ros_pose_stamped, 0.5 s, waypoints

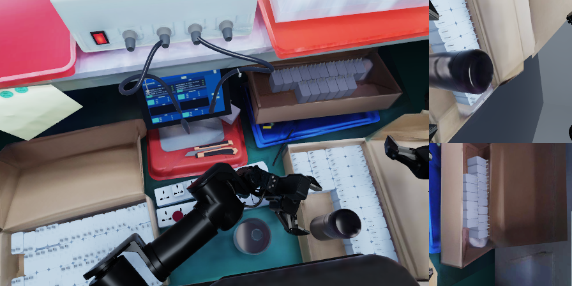R 367 -439 277, 88 -1 -47, -1 -100 0, 107. L 221 -217 172, -46 -81 -38, -87 49 -1, 107. Camera 167 51 918, 35 -5 -94, -14 -99 0
right_pose: {position: {x: 0.3667, y: -0.4393, z: 0.2768}, orientation: {x: 0.857, y: -0.002, z: 0.515, w: 0.003}}
right_gripper: {position: 0.1066}
left_pose: {position: {x: 0.2207, y: -0.2171, z: 0.1725}, orientation: {x: 0.416, y: -0.718, z: 0.282, w: 0.481}}
left_gripper: {position: 0.1066}

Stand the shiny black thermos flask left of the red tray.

right_pose: {position: {x: 0.3666, y: -0.4395, z: 0.2767}, orientation: {x: 0.858, y: -0.002, z: 0.514, w: 0.004}}
left_pose: {position: {x: 0.1859, y: -0.2782, z: 0.1421}, orientation: {x: 0.416, y: -0.718, z: 0.282, w: 0.481}}
